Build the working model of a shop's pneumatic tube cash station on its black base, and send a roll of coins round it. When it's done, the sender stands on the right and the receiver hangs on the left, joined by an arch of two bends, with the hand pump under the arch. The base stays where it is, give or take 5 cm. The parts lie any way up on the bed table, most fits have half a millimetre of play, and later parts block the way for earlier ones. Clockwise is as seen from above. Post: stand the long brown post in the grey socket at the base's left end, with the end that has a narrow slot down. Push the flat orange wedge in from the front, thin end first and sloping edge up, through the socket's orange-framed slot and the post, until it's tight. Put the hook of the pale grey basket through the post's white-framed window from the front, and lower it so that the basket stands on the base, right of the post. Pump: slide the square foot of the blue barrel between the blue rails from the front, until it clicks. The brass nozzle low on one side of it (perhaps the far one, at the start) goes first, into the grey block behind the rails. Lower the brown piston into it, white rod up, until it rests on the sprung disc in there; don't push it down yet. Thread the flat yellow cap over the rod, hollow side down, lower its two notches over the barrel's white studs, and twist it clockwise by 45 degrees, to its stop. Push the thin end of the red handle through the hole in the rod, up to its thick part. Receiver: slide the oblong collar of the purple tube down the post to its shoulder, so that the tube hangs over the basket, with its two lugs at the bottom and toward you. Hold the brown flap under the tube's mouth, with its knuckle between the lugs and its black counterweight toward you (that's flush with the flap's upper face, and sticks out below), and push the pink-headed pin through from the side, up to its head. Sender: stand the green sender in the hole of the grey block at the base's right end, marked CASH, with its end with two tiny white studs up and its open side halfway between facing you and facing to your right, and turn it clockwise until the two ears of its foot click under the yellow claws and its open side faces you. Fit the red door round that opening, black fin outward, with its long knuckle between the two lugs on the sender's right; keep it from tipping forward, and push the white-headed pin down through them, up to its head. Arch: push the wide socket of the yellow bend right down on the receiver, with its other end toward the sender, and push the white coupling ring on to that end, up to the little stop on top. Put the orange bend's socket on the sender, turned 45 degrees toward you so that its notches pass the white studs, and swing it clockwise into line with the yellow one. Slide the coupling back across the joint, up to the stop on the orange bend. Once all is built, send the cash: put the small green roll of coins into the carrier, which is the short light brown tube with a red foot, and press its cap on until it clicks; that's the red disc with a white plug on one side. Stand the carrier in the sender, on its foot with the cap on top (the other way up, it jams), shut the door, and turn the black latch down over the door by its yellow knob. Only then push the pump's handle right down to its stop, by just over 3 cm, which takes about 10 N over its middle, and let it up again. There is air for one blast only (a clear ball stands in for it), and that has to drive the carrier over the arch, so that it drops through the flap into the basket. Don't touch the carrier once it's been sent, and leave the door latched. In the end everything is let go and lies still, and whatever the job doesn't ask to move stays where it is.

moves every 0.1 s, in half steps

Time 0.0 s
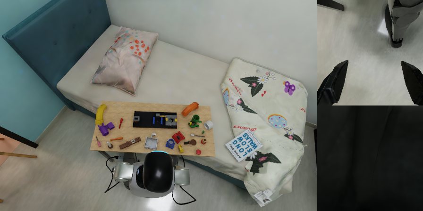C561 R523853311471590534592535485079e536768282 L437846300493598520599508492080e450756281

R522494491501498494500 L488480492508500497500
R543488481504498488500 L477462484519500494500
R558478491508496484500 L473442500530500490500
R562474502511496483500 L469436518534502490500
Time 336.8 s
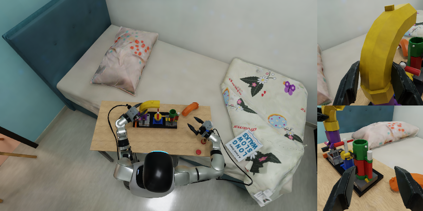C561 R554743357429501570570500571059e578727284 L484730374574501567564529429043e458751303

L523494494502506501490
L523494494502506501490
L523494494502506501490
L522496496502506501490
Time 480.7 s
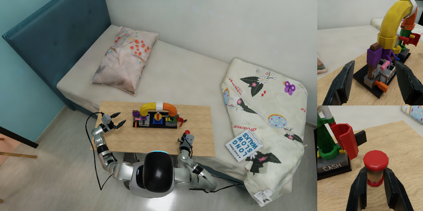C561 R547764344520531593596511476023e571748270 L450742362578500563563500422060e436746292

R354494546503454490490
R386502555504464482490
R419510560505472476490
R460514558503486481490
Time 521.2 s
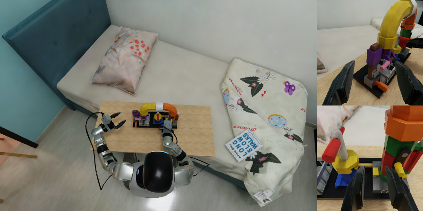C561 R518759364501527596600500499031e549762293 L450742362578500562562500422060e436746292

hold
hold
R504502500
R509502500
R513502500
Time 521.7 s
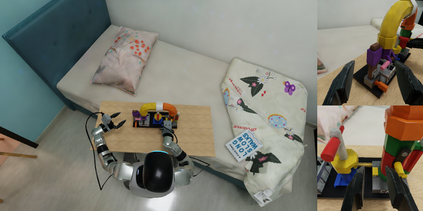C561 R518760364501527596600500499031e549762292 L450742362578500562562500422060e436746292

R516500499
R514498498
R516496499
R512496499
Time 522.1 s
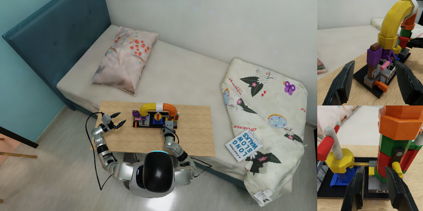C561 R520760364500527596600499500031e551761291 L450742362578500562562500422060e436746292

R507498499
R506498501
R506498501
R506500501
R504500500
R506498501
R506500501
R506500501
R506500501
R506500501
R506500501
R504500500
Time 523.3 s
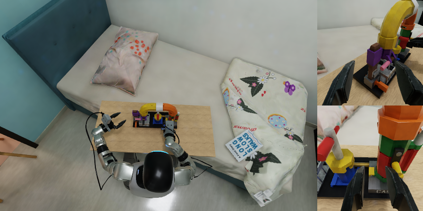C561 R520760364499527596600500501031e551761291 L450742362578500562562500422060e436746292

R488486487
R472472475499502497500
R461432471500500496500
R451400473500496496500
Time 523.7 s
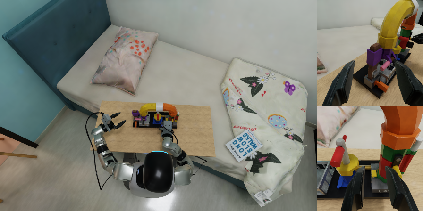C561 R517751361503525597600500497031e546761295 L450742362578500562562500422060e436746292

R436430493
R425482512497496496500
R440530522e452502503
R458538522498500499500e473508491
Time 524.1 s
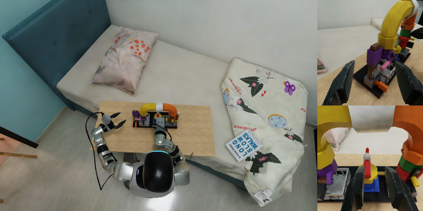C561 R507747363502527596600500498031e535759302 L450742362578500562562500422060e436746292

R480526513
R487508504
R489500499
R490500497
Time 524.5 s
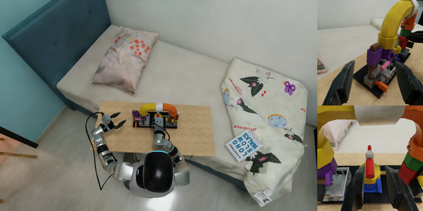C561 R506749364503526596600500497031e535760301 L450742362578500562562500422060e436746292

R490500497
R490500497
R492500498
R492500498
R492500498
R494500499
R494500499
R494500499
R494500499
R494500499
R494500499
R496498500
R496498498
R496498498
R496498498
R494500508
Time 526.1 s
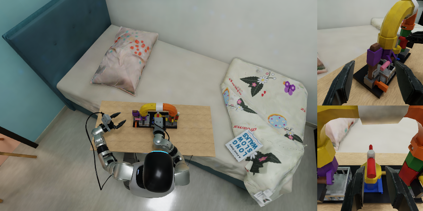C561 R505749364502526596600499498031e535760301 L450742362578500562562500422060e436746292

R494502517
R495504524
R496504525
R497504523
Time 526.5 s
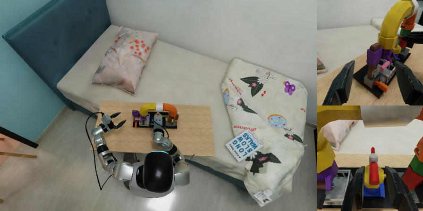C561 R504750368502527596600500498031e534759303 L450742362578500562562500422060e436746292

R498504521
R499502520
R502502519
R502502519
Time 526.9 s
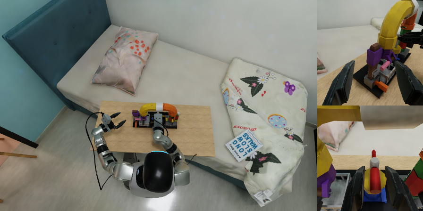C561 R504752371502527596600500498031e535758304 L450742362578500562562500422060e436746292

R501500521
R499500520
R501500521
R500498513503500499469
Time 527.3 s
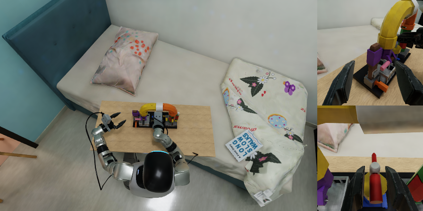C561 R504753374502527596600500498024e535757305 L450742362578500562562500422060e436746292

R501496507503500499469
R501494503503500499483
R501494503503500499486
R501494503503500499486
R501494503503500499486
R501494503
R501494503
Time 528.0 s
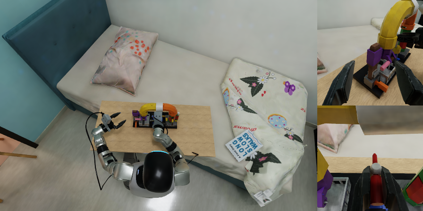C561 R504753375501527596600499499015e535757305 L450742362578500562562500422060e436746292

R502496501
R502496501
R500496500
hold
hold
R500496500
R500496500
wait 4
R500510500500500500490
R500522500498500499490
R500532500495498497490
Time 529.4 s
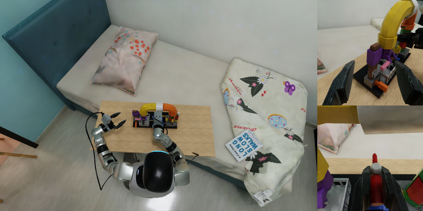C561 R504753375502525597600500498015e535757305 L450742362578500562562500422060e436746292

R501544498491498496490
R500554496487498496490
R501560494485498495490
R502564492486498493490
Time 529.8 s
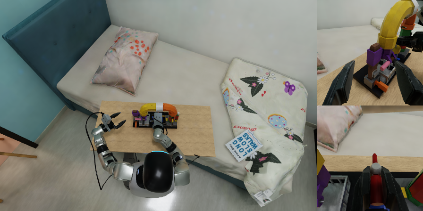C561 R504757375501526597600500499015e535758304 L450742362578500562562500422060e436746292

R501568489484498492490
R501572489482498491490
R502574487479498492490
R501578485478496491490
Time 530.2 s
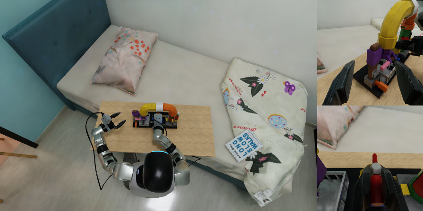C561 R504760375501527596600500499015e536759302 L450742362578500562562500422060e436746292

R502580483476496490490
R502576483476496490490
R502576483476496490490
R502574483476496490490
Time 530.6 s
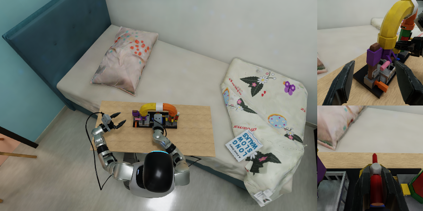C561 R504760375502525597600500498015e536759302 L450742362578500562562500422060e436746292

R502574483474494489490
R502576483474494489490
R502576483473494491490
R502552487481496493490
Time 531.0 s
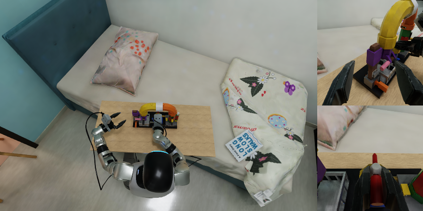C561 R504760375502525597600500498015e536759302 L450742362578500562562500422060e436746292

R504530493489498495490
R504532493489498495490
R502534492488498496490
R502536492487498496490
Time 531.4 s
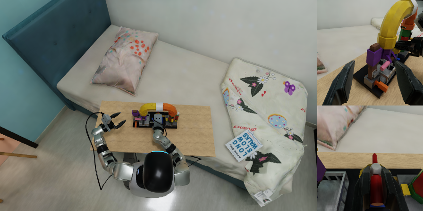C561 R504760375502525597600500498015e536759302 L450742362578500562562500422060e436746292

R502536492487498496490
R504538493487498496490
R504536493487498494490
R502536492487498496490
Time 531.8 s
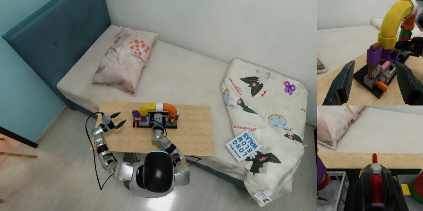C561 R504760375502525597600500498015e536759302 L450742362578500562562500422060e436746292

R504536493487498496490
R504536493487498496490
R504536493487498494490
R504536493489498495490
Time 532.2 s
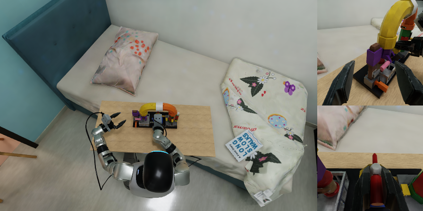C561 R504760375501525597600500499015e536759302 L450742362578500562562500422060e436746292

R504536493488498496490
R502538492487498496490
R502526492487498496490
R503514495489498495490
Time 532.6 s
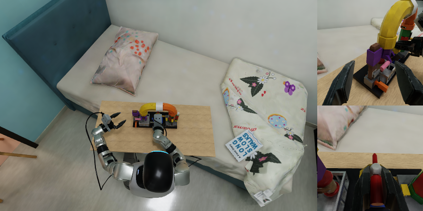C561 R504760375501525597600499499015e536759302 L450742362578500562562500422060e436746292

R504502496491500496490
R502494496492500498490
R504490497494500499490
R504488500
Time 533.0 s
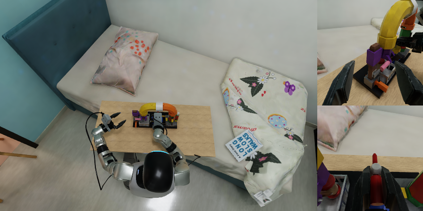C561 R504756375501526597600499500015e536758304 L450742362578500562562500422060e436746292

R504486500496500500490
R504484500
R503490499
hold
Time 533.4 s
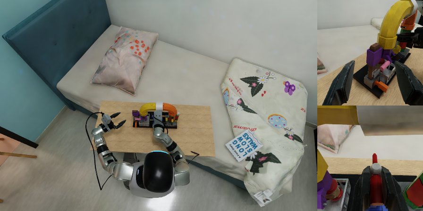C561 R504752375500526597600499500015e535757305 L450742362578500562562500422060e436746292

R503508499
R503508499
R503508499496502498518
R503508499498502499518
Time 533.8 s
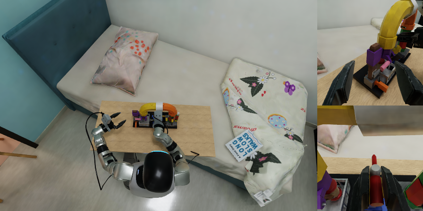C561 R505752375501526596600499499024e535757305 L450742362578500562562500422060e436746292

R501508498498500499513
R498508499
R499510497
R499510497
R499510497
R496502471
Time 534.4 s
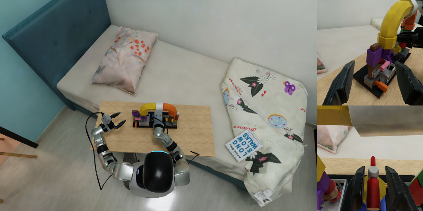C561 R505752375502526597600499498031e535757305 L450742362578500562562500422060e436746292

R496496445
R497486425496494503500
R496480418497488505500
R519474422499470515529
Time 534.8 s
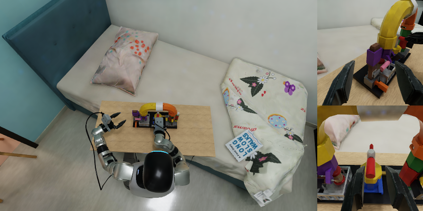C561 R506750363498526596600501502037e538760299 L450742362578500562562500422060e436746292

R542472429503456521529
R560474447509450522516
R559474462512448521500
R566472479515456519500
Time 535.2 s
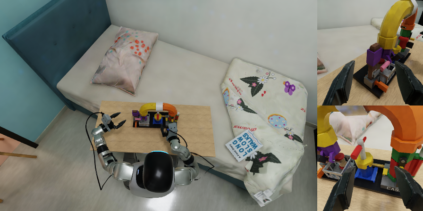C561 R518748355470522593595510529059e557759287 L450742362578500562562500422060e436746292

R567470487516460517500
R576472495517464515500
R589474500519468512500
R599476503521468508500
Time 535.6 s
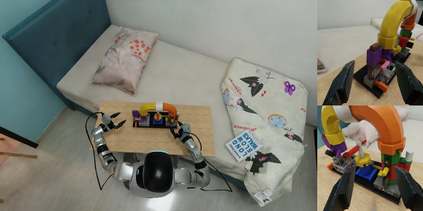C561 R529745353446511583584514552059e568753276 L450742362578500562562500422060e436746292

R607480504521468504500
R615486511521470497500
R621492513521472495500
R601500521515484492500
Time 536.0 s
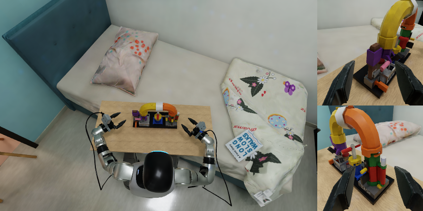C561 R547741355430500572572504570059e571748278 L450742362578500562562500422060e436746292

R580512524509492491500
R545516513503498495500
R527512504
R513506497
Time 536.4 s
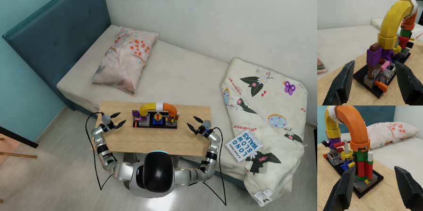C561 R553743358428501570570499572059e571747284 L450742362578500562562500422060e436746292

R510502498
R510500498
R510498498
R508498497
R510498498
R510498498
